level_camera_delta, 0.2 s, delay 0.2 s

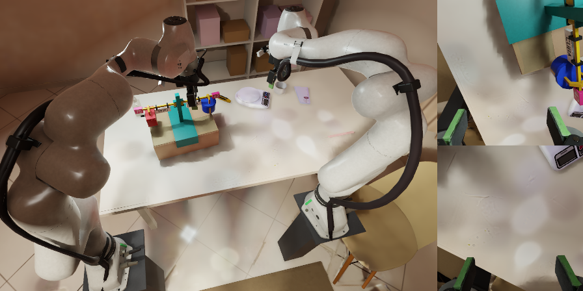R 278 748 914, 0 100 0, 67 0 75, 85. L -97 681 722, 9 99 7, -3 -6 100, 85. Camera 1084, 0 81 59, 100 0 0

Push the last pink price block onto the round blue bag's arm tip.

R500500500500500500501 L465510430495511505501
